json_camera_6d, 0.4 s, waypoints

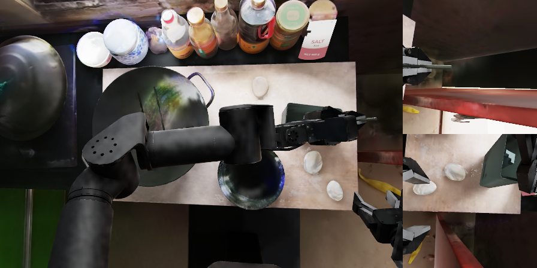R 422 155 669, 9 -42 90, 99 -8 -14, 68. L 366 -32 640, 94 -18 28, 17 98 3, 5. Camera 871, -14 -5 -99
{"right": {"position": [0.422, 0.155, 0.669], "rotation": [-0.134, -0.904, -0.407, 0.987, -0.084, -0.138], "gripper": 0.068}, "left": {"position": [0.366, -0.032, 0.640], "rotation": [0.279, -0.018, -0.960, 0.174, 0.984, 0.032], "gripper": 0.005}}

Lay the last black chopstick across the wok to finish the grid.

{"right": {"position": [0.421, 0.155, 0.669], "rotation": [-0.135, -0.904, -0.406, 0.987, -0.085, -0.138], "gripper": 0.068}, "left": {"position": [0.373, -0.034, 0.505], "rotation": [0.286, -0.024, -0.958, 0.173, 0.984, 0.028], "gripper": 0.000}}
